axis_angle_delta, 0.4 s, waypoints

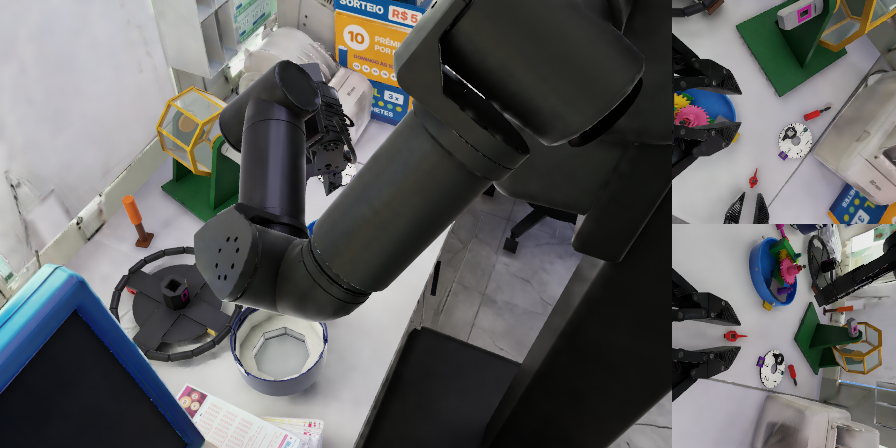R 190 -158 31, 79 37 -50, 42 -91 0, 29. L 311 -17 109, 21 -26 -94, -78 -63 -1, 38. Camera -21 596 847, 27 -58 -77, -90 -43 0

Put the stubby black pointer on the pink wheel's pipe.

right position: -1.3 -0.7 3.8; rotation: -0.71 0.13 0.69 0.2; gripper: 2.9
left position: 1.5 -6.3 -2.1; rotation: -0.01 0.02 -1.00 3.3; gripper: 3.8
